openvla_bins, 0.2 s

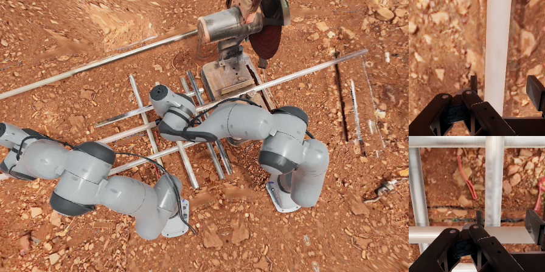R -163 -60 1150, 0 29 96, -94 34 -10, 50. L -741 84 1137, 0 30 96, -35 -90 28, 56. Camera 1264, 0 -30 -96

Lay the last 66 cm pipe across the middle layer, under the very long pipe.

128 128 128 128 128 128 147 127 121 106 128 128 128 164
